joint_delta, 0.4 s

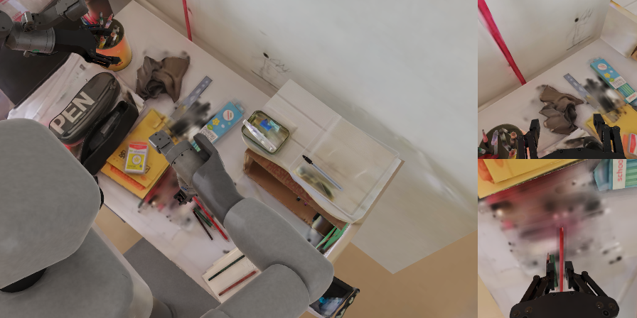R joints 67 3 -106 -84 67 67 1, 288 81 58, 0 8 -100, 100 -4 0, 15. L joints 30 33 -45 -112 -13 38 -60, 362 431 238, 74 -32 -59, -40 -92 -1, 72. Camera 123 -260 1218, 25 27 -93, 73 -68 0

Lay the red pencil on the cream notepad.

R533432458568637508425501
